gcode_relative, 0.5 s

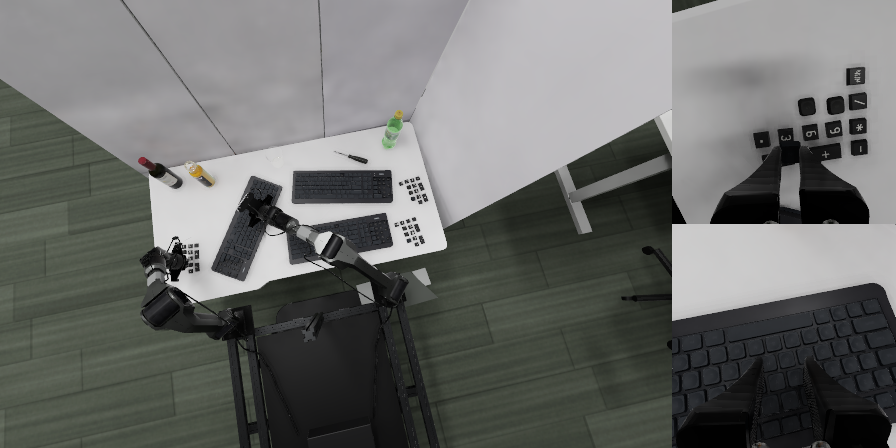R 422 169 52, 42 47 -77, 74 -67 0, 30. L 252 469 54, 2 4 -100, 98 -18 2, 14. Camera 49 -102 1230, 20 -4 -98, -19 -98 0

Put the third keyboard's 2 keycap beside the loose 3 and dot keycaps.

T1 G91 G1 X0.0 Y0.0 Z0.0 A0.0 B0.0 C0.0 S31.3
T2 G91 G1 X2.7 Y20.1 Z-12.2 A-1.3 B1.9 C4.6 S8.6
